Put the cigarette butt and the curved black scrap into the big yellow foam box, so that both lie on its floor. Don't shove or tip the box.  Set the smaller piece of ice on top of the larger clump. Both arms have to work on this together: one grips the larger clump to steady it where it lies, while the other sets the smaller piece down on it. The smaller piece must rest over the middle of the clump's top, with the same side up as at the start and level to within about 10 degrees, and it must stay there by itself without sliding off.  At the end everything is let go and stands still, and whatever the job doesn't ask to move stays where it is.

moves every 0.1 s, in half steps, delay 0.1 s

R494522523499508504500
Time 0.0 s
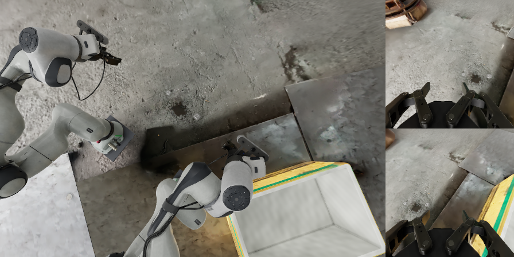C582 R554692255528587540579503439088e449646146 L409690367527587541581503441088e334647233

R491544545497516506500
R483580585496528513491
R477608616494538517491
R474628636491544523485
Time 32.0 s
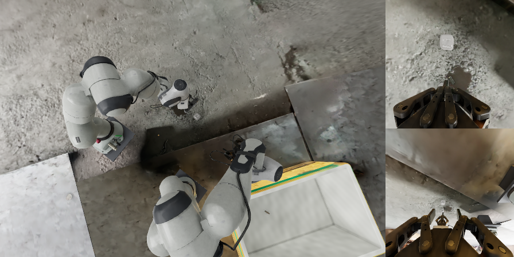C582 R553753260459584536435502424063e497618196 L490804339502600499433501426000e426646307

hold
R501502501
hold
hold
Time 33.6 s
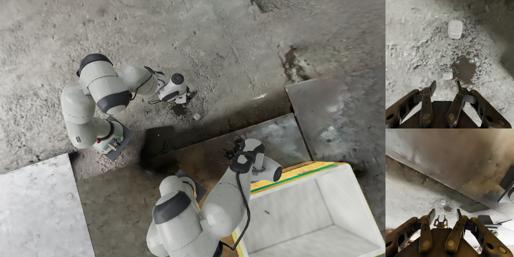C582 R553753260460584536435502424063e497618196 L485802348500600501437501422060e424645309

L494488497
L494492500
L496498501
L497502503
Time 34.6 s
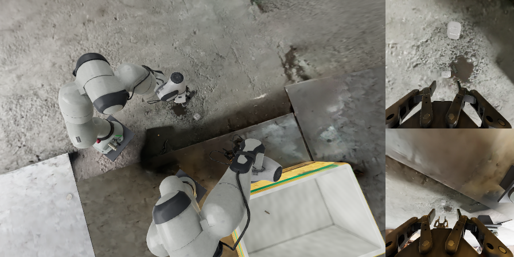C582 R553753260460584536435502424063e497618196 L484800348500600500439500421060e423643309

L504504501
L504504501
L510512499508500511500
L516520496517498523500
L528528492527498536495
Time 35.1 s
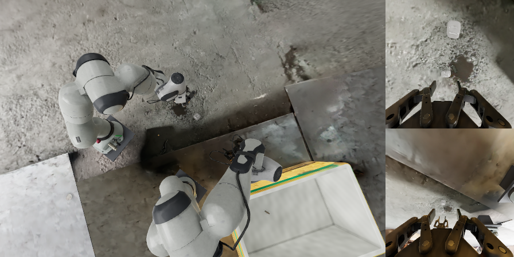C582 R553753260460584536435502424063e497618196 L483801348495600502439499421060e425645306

L541538488535498544495
L551544489538500547492
L552550493541500547500
L547546505535502538500
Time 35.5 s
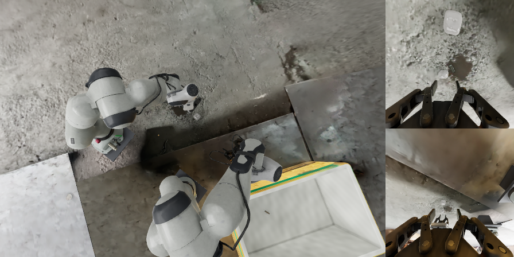C582 R553753260460584536435502424063e497618196 L486804343472594518441498419052e433652295

L541540513528502531500
L530530519518502518500
L521516521510502510500
L515506518506502503500
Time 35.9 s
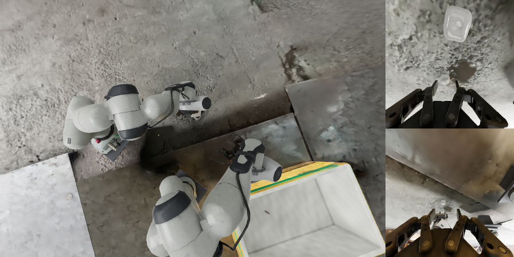C582 R553753260460584536435502424063e497618196 L490809343460587528441499419052e441662288

L511500511
L510498504
L511500500
L510500499
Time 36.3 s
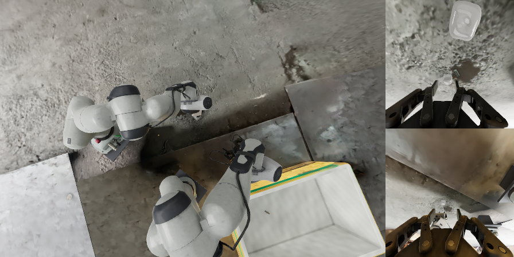C582 R553753260460584536435502424063e497618196 L491808345460587529441500419052e441664288

L507502499
L504504499
L500506500
L500504500
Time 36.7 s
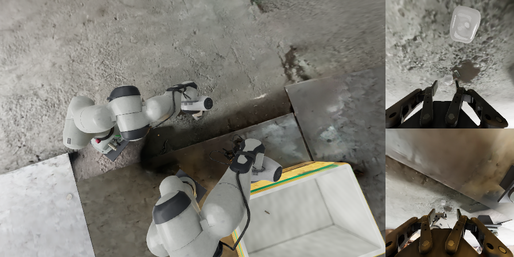C582 R553753260460584536435502424063e497618196 L491809345460587529441500419052e442664287

hold
hold
hold
hold
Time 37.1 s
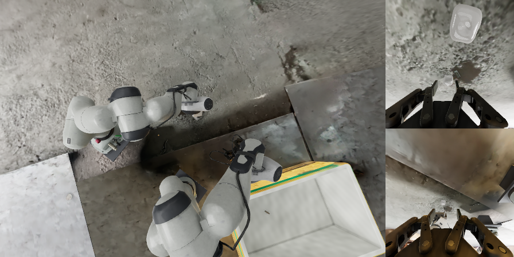C582 R553753260460584536435502424063e497618196 L491809345460587530441500420052e442665287

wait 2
L491510503501502504494
L486522508503506506494
L482532513503506506494
L480540517503506506500
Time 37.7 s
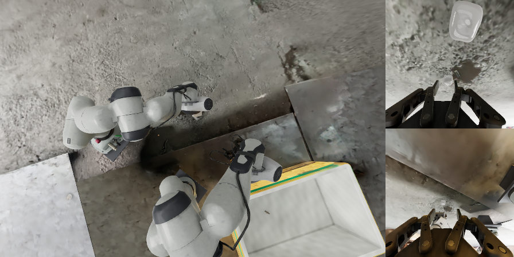C582 R553753260460584536435502424063e497618196 L490810345459586530440499420046e442666287

L484538518503506503500
L491534520
L497526517
L501520516
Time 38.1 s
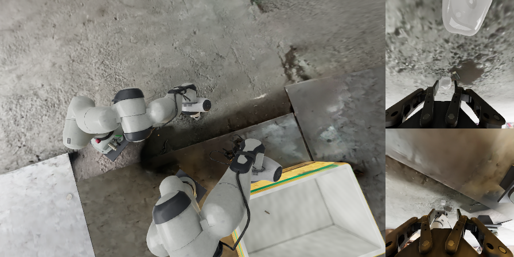C582 R553753260460584536435502424063e497618196 L486816347457585531440499420045e444669287

L503514514
L504512513
L506510511
L504508510
